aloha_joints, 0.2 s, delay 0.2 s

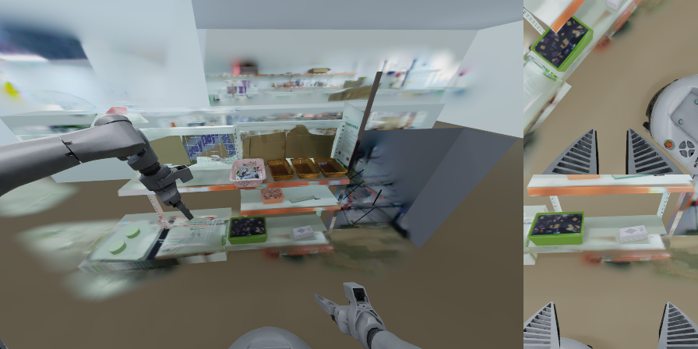R joints -107 -1 3 -142 1 -45 2, 299 -245 -35, 64 0 -77, 1 -100 0, 119. L joints -33 76 79 -112 -35 76 -56, 511 331 209, 14 -16 -98, -75 -66 0, 33. Base. Camera 54 24 676, 85 -1 -52, -2 -100 -1
[-0.570, 1.318, 1.384, -1.963, -0.617, 1.319, -0.973, 0.27, -1.870, -0.019, 0.050, -2.473, 0.024, -0.781, 0.032, 0.99, 0.000, 0.000, 0.000]

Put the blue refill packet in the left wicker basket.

[-0.570, 1.318, 1.384, -1.963, -0.617, 1.319, -0.973, 0.28, -1.870, -0.019, 0.050, -2.473, 0.024, -0.781, 0.032, 0.99, 0.016, -0.009, 0.005]
